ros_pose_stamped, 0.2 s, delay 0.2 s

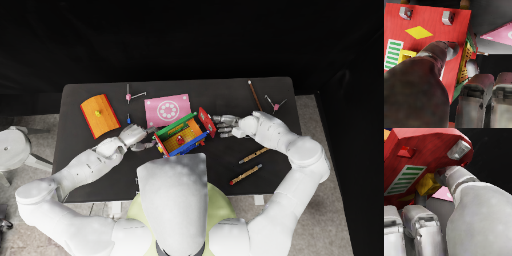R 483 -129 101, 8 100 -1, 0 1 100, 22, tips -40 -78 198, -37 -107 197, -20 -74 103, 1 -77 96, 20 -84 87. L 418 119 78, 13 -67 -73, 89 -24 38, 20, tips -43 79 197, -42 107 197, -20 74 102, 0 76 96, 18 82 86. Camera 58 -20 1217, 33 -2 -94, -3 -100 1
right_pose: {position: {x: 0.4835, y: -0.1289, z: 0.1008}, orientation: {x: 0.031, y: 0.710, z: 0.703, w: 0.029}}
right_gripper: {position: 0.0220}
right_thumb: {thumb_x: -0.0400, thumb_y: -0.0777, thumb_z: 0.1980}
right_index: {index_x: -0.0373, index_y: -0.1066, index_z: 0.1972}
right_middle: {middle_x: -0.0198, middle_y: -0.0743, middle_z: 0.1027}
right_ring: {ring_x: 0.0009, ring_y: -0.0771, ring_z: 0.0963}
right_little: {little_x: 0.0202, little_y: -0.0841, little_z: 0.0868}
left_pose: {position: {x: 0.4178, y: 0.1192, z: 0.0784}, orientation: {x: 0.776, y: 0.515, z: -0.142, w: 0.337}}
left_gripper: {position: 0.0200}
left_thumb: {thumb_x: -0.0430, thumb_y: 0.0785, thumb_z: 0.1970}
left_index: {index_x: -0.0416, index_y: 0.1073, index_z: 0.1975}
left_middle: {middle_x: -0.0197, middle_y: 0.0738, middle_z: 0.1016}
left_ring: {ring_x: 0.0002, ring_y: 0.0757, ring_z: 0.0963}
left_little: {little_x: 0.0176, little_y: 0.0818, little_z: 0.0861}

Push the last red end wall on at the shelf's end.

right_pose: {position: {x: 0.4809, y: -0.1226, z: 0.0996}, orientation: {x: 0.033, y: 0.710, z: 0.703, w: 0.027}}
right_gripper: {position: 0.0000}
right_index: {index_x: -0.0373, index_y: -0.1065, index_z: 0.1972}
right_middle: {middle_x: -0.0197, middle_y: -0.0741, middle_z: 0.1028}
left_pose: {position: {x: 0.4179, y: 0.1195, z: 0.0784}, orientation: {x: 0.775, y: 0.515, z: -0.143, w: 0.337}}
left_gripper: {position: 0.0198}
left_thumb: {thumb_x: -0.0431, thumb_y: 0.0784, thumb_z: 0.1971}
left_index: {index_x: -0.0417, index_y: 0.1076, index_z: 0.1976}
left_middle: {middle_x: -0.0196, middle_y: 0.0737, middle_z: 0.1016}
